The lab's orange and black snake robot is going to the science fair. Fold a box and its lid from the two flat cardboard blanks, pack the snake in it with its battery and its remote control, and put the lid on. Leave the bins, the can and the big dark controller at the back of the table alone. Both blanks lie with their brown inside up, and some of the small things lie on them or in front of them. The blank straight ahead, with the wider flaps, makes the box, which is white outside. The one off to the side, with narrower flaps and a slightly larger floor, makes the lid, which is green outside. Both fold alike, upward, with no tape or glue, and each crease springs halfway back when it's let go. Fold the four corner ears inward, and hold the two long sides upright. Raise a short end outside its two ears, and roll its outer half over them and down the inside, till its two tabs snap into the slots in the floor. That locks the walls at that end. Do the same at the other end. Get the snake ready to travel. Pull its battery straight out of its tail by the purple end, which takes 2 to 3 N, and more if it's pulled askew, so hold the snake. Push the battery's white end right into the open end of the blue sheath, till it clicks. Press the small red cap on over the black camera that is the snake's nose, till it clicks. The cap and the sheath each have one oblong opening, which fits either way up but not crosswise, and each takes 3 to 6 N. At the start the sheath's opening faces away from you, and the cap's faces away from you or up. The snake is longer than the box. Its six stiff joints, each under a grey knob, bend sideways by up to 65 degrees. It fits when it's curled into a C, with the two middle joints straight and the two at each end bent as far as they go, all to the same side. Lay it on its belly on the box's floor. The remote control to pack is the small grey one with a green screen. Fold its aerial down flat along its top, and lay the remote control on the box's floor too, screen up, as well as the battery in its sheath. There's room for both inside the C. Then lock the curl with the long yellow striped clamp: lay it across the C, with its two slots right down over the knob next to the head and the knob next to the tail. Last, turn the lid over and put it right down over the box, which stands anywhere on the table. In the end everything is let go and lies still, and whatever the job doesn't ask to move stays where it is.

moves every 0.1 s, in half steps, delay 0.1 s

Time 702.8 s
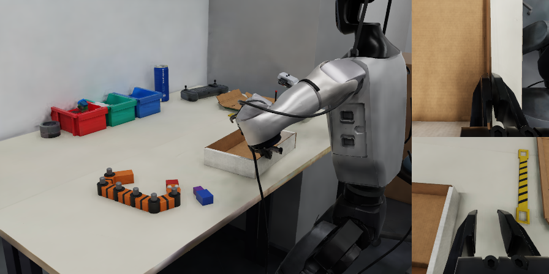C521 R554599576434566536550502587028e630570554 L542611510538577551582497443002e523563441

R533488561504516502500 L495500509503514503499
R533490564504516502500 L495500507503508503499
R538492573504520502500 L495500507
R549494587504524502500 L495500507
R533492561504518502500 L495500507
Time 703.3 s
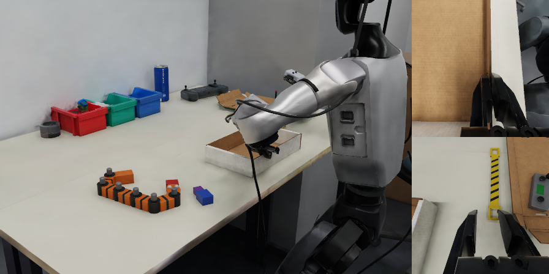C521 R562599589439566544560502580028e634567553 L542611510543576548577497437002e523563443

R528498565503520500500 L495500507503500503529
R529504575500526497500 L495500507503500503529
R534508584499528496500 L497490513507502505519
R535518583498530494513 L494464515517500499500
R535524583495534491513 L496444514524500491500
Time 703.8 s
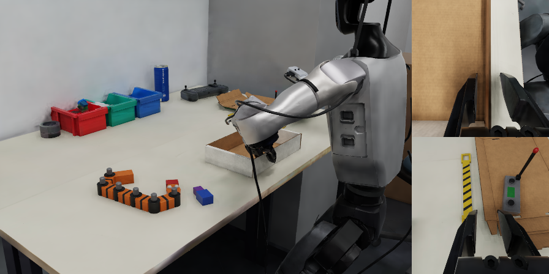C521 R567600605448566554573502569034e631566555 L541611510542577548578497437030e523563442

R533524580495534491507 L499434511526500484500
R528518552496522493515 L488434520523492484500
R525512526499512493515 L470434530520480486500
R515502511500504497508 L451444538514470491500
R509496508 L439452543509462495500
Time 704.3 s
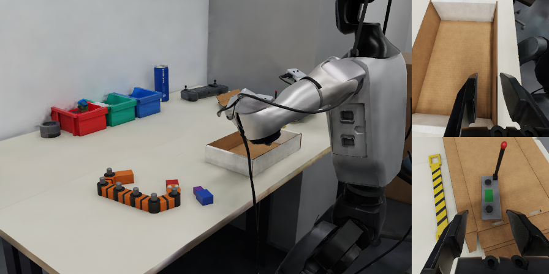C521 R571603614457570558581501559054e626567557 L538600513544566561582498443030e523560440

R508496509 L452468533506472498500
R508494509 L453470531505470496500
R506494508 L443468538506466498500
R502494506 L453470531504472499500
R501496504 L455474527503474497495
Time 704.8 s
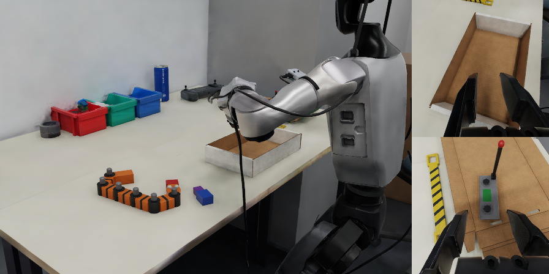C521 R571603615458570558581501558054e626567558 L526593522528562573594499465030e522560443

R500496503 L453472529503472497495
L453470531504472499500
L469480519503482500500
L473482515502486499500
L473480515504486499500
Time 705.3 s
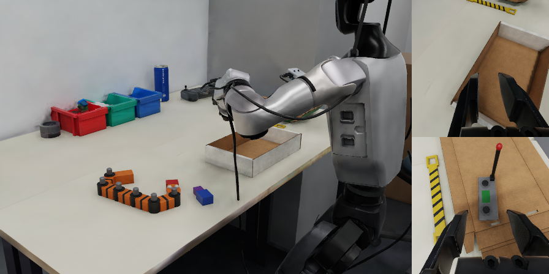C521 R571603615458569559582501558054e626567558 L520590526517562577598498479025e520560447

L473478518504486499500
L476480515504486499500
L480480514503488500500
L482482513503490500500
L483482511504492502500
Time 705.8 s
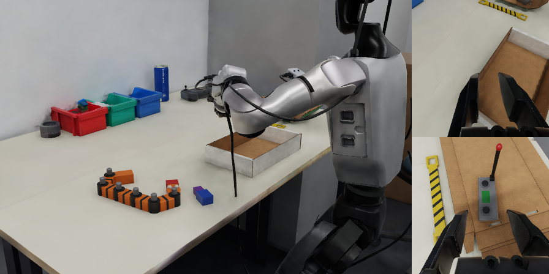C521 R571603615458569559582500558054e626567558 L515587529510561578599498489025e519560449

L483482511506492500500
L486482512504492499500
L491484511503496500495
L494486505503498500495
L495488504
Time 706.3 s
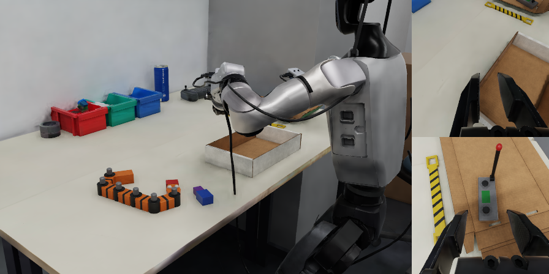C521 R571603615458569559582500558055e626567558 L513586530507561579600498493022e519560451

L497490503
L497490503
L498490504
L497492503
L498496501
